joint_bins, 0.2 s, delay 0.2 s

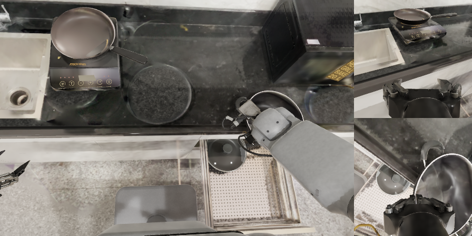R joints -71 -77 20 129 118 -31 -7, 356 -351 90, 21 -26 -94, 58 -74 33, 2. L joints 137 -51 -110 -123 -55 32 49, 290 443 92, 73 -32 -61, -38 -93 3, 88. Camera 152 2 846, 33 -10 -94, -4 -100 9

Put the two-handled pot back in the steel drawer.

132 123 119 127 122 133 118 0 128 128 128 128 128 128 128 255
